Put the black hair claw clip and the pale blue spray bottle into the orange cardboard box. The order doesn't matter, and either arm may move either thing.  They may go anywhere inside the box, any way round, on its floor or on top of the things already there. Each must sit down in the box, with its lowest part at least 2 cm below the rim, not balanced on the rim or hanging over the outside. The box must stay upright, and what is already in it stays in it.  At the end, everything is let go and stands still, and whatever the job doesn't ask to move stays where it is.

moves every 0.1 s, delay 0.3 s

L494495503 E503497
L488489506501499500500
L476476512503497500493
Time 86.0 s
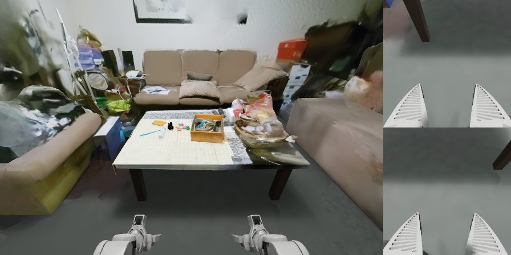C530 R567713350502586550600498500119e554607232 L446714352498586550600502501119e437607234 E500530

L469468516504497499493
L461462519505496499490
L457458521506496500494
L457455523506496500491
L456455523505496500494
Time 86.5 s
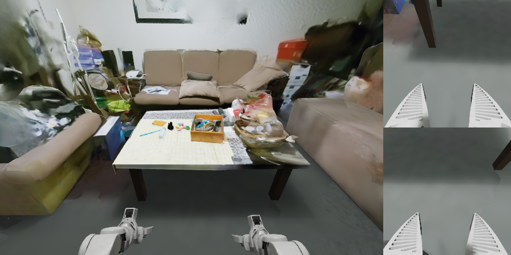C530 R567713350502586550600498500119e554607232 L434703357496584554600501505110e433606234 E500530

L457455524506496500490
L457455525506496500494
L457455524506496500491
L457454525506496500494
L457454525506496500490
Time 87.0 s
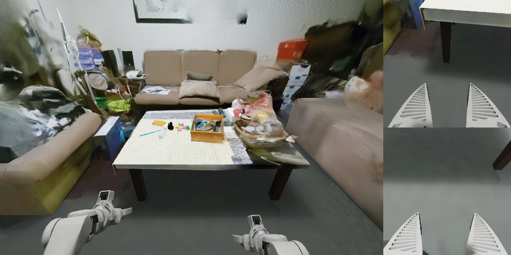C530 R567713350502586550600498500119e554607232 L411682368491578562599501513093e426604236 E500530

L457454525506496500493
L457454525505496500491
L456455524505496500494
L459457523506496501492
L463460521505496501494
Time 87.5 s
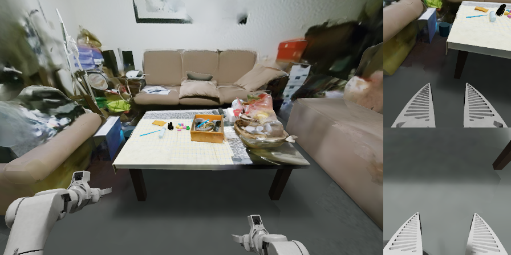C530 R567713350502586550600498500119e554607232 L387659379486572568598499521076e418601244 E500530

L474471516504498500495
L483480512503499500500e487491508
L492490506
L495495502
L499498502
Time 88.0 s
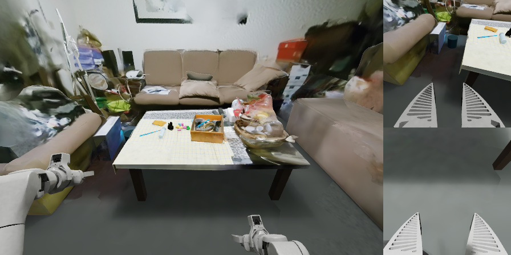C530 R567713350502586550600498500119e554607232 L370642388481566572596498527064e410597252 E500530

L499498502
L500498502
L500498502
hold
hold
hold
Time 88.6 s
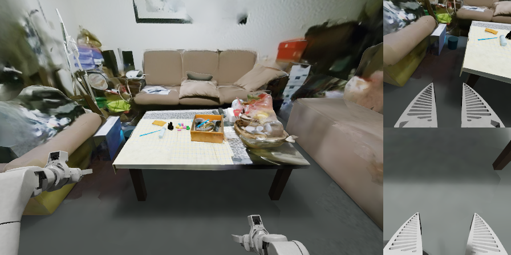C530 R567713350502586550600498500119e554607233 L368640389480566573596498527064e409595253 E500530

B505501496
B510501493
B515501490
B519502489
B520502488
B521503488
B521503488
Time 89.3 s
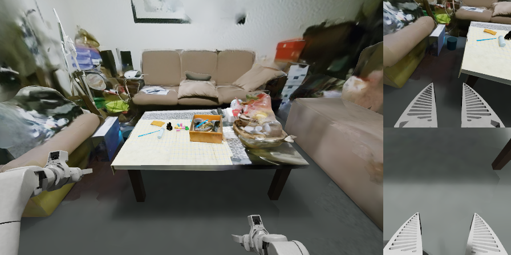C530 R568713351502586550600498500119e554607233 L369640390481566573596498527064e409595253 E500530

B521503489
B521503489
B521503489
B521503489
B521503488
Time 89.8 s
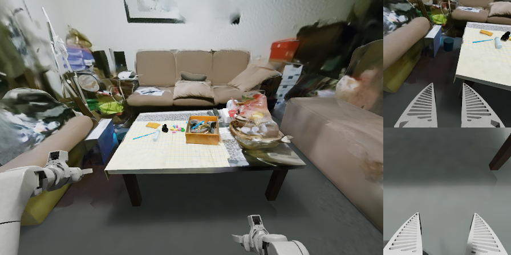C530 R567716350501586550600498501119e555610232 L368642387480566573596498528064e409598251 E500530

B522503488
B522503489
B522504489
B521504489
B521504489
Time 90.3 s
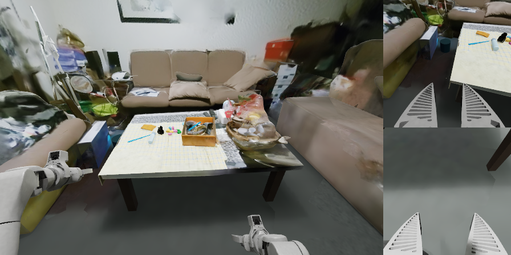C531 R567717348501586550600498501119e554612230 L367644385480566573596498528064e409600248 E500530

B521503489
B521503489
B521503488
B521503488
B521503488
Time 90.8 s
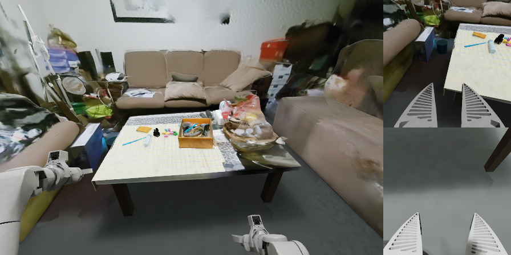C530 R567716349502586550600498499119e552610231 L369643391481566573597498526064e407598253 E500530

B521503489
B521503489
B522503489
B522502488
B522502488
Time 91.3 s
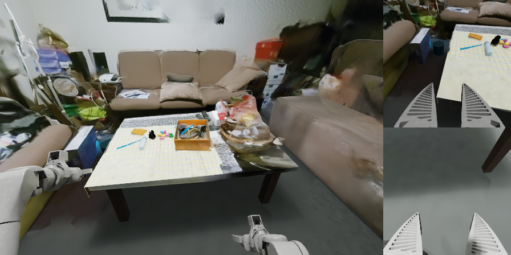C531 R567720345501586550600498501119e555614228 L368646384480566573596498528064e409602247 E500530

B521502488
B521502489
B521501489
B521501489
B522501489
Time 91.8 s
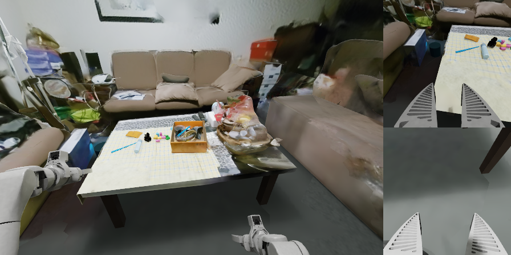C530 R565718349501586550600498501119e553612231 L366644387480566573596498528064e407600250 E500530

B522501489
B522501489
B522500488
B522500488
B521500488
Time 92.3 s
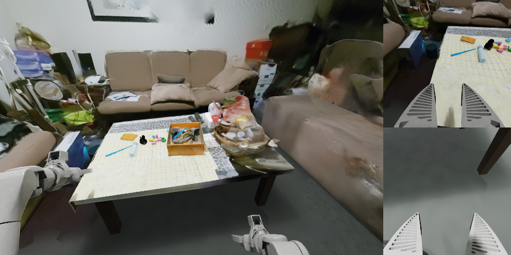C530 R567715349501586551600498502119e556609231 L367642385479566573596498529064e410597249 E500530

B521500489
B521500489
B522500489
B522500489
B522500489
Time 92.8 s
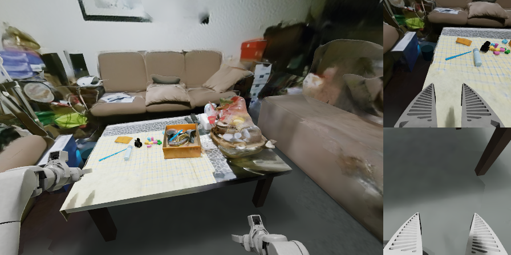C530 R563713352501586550600498501119e550607234 L363640390480566573596498528064e405595253 E500530

B522501488
B522501488
B522501488
B522500489
B521500489
